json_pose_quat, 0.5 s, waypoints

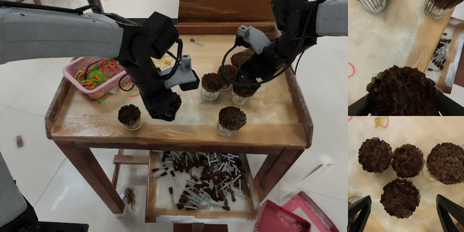R 420 -158 91, 31 36 -88, 77 -64 1, 95. L 305 56 79, 12 -28 -95, -92 -40 1, 56. Camera -80 -2 554, 61 6 -79, 6 -100 -3
{"right": {"position": [0.420, -0.158, 0.091], "rotation": [0.101, -0.876, -0.414, -0.226], "gripper": 0.095}, "left": {"position": [0.305, 0.056, 0.079], "rotation": [0.086, 0.827, -0.541, 0.126], "gripper": 0.056}}

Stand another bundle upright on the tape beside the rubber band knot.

{"right": {"position": [0.414, -0.156, 0.083], "rotation": [0.102, -0.878, -0.414, -0.219], "gripper": 0.096}, "left": {"position": [0.296, 0.070, 0.036], "rotation": [0.107, 0.756, -0.636, 0.114], "gripper": 0.034}}
